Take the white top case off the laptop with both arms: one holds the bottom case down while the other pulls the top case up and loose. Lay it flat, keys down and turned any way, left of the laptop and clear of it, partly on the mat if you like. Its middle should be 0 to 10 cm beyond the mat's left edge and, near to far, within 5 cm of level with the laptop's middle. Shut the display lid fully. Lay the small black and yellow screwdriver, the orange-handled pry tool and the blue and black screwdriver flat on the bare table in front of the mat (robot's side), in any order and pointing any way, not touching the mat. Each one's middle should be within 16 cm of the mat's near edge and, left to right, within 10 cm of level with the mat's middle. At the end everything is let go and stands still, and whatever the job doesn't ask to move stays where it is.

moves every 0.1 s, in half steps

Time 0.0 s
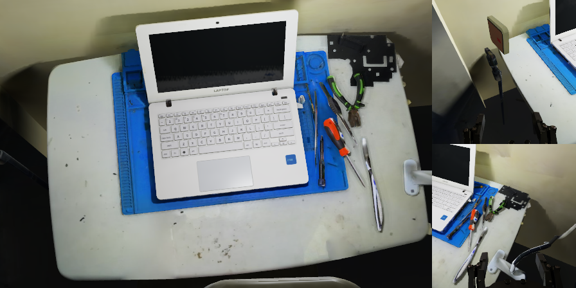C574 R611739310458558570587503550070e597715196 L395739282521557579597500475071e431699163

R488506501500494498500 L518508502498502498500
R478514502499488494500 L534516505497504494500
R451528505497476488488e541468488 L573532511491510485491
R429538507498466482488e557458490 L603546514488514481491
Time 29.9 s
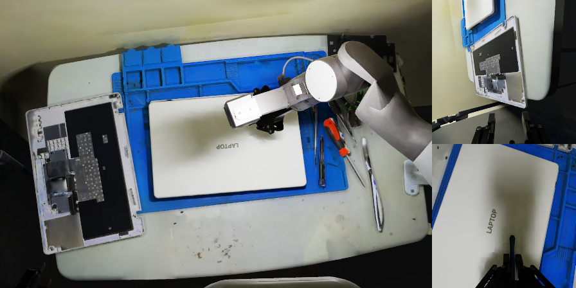C574 R515772339454589500467483593008e605704284 L423768264519554582506583444039e450691155

R443500364488518497492
R441500363486518497492
R440500363486518499492
R436498363488518499492
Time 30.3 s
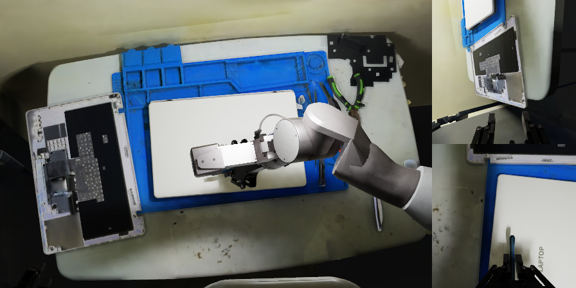C574 R503773310458591500485493599008e604712276 L423768264519554582506583444039e450691155

R439502369488516499492
R442506376488514501492e457558445
R464528420492510501492e467548446
R477546453494504501492
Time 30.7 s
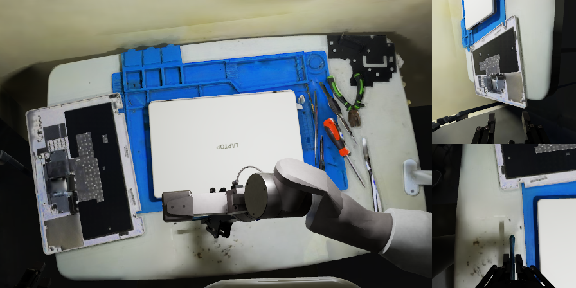C574 R494776291458591498494499600008e598721267 L423768264519554582506583444039e450691155

R495556485
R499554492
R502538496
R500524496
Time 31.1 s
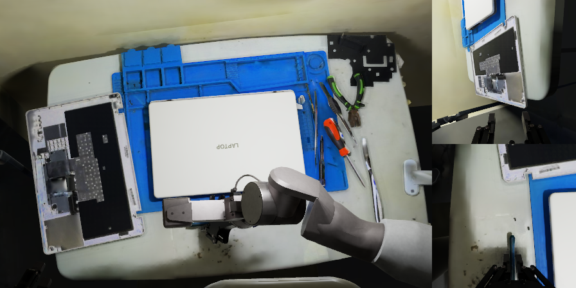C574 R494786289458591498494500600008e597723263 L423768264519554582506583444039e450691155

R498512498
R500508500e495508485
R498502500500500500514e495506487
R500500498498500500513
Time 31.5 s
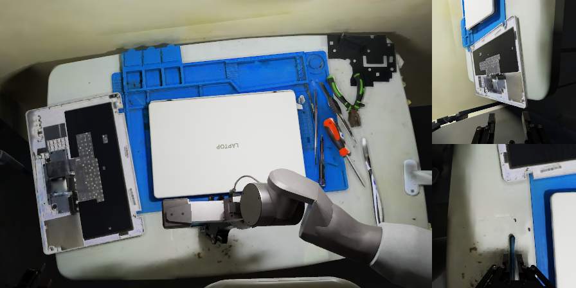C574 R494787289458591498494500600014e596724262 L423768264519554582506583444039e450691155

R500498498498500500510
hold
hold
hold
R500484500
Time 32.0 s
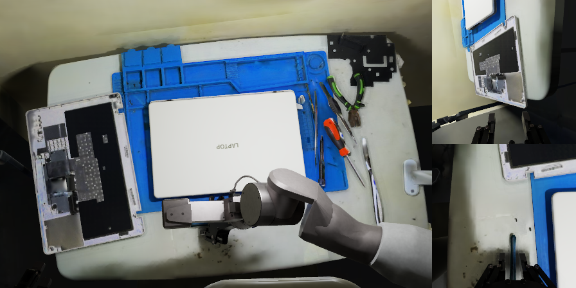C574 R494786289459591497494501600020e596724262 L423768264519554582506583444039e450691155

R500470500
R504442504502502502500
R507422507
R539438528499522506500
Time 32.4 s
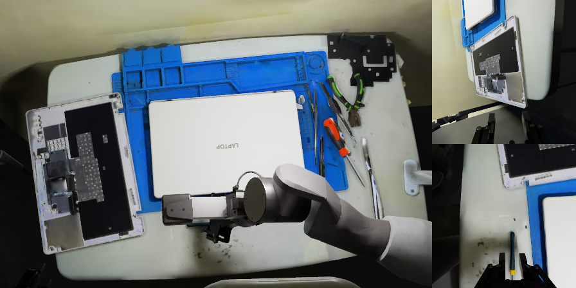C574 R495775290457590498498501600020e599723262 L423768264519554582506583444039e450691155

R572462547497542512500e552504421
R605490553493556511507e557508377
R615500554493562513507
R621506555492564515508
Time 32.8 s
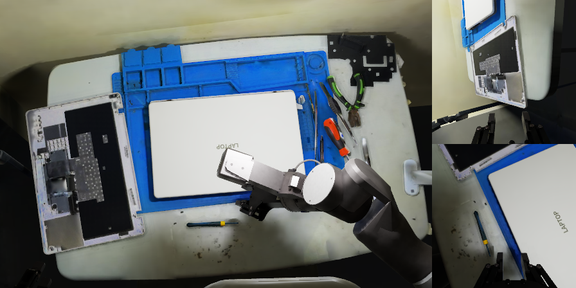C574 R515770303450586514537506593027e607723242 L423768264519554582506583444039e450691155

R623508553490562515505
R623508555491564513507
R621506558493564513505
R619504556492564515506
